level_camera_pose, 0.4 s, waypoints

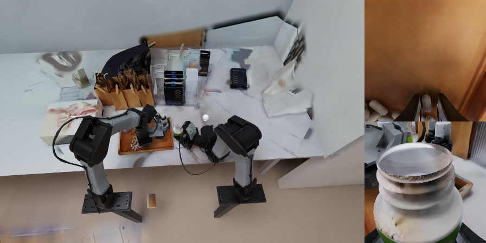R -23 857 473, -84 25 48, 50 1 87, 48. L -192 905 444, -1 100 -1, 32 -1 -95, 18. Camera 923, 0 84 54, 100 0 0
R494714368416525548550501587048 L452726361499600499532499405018

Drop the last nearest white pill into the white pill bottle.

R494714368416525548550501586037 L452726361499600499532500405009
